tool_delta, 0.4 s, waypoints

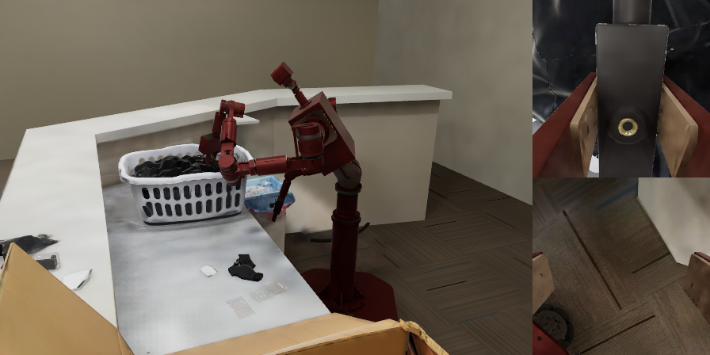R 51 1199 2591, -30 95 6, 16 -1 99, 74. L -256 666 2030, -25 95 20, 64 0 77, 25. Base. Camera 933, 0 34 94, 100 0 0

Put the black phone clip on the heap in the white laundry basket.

L494506537500500500475
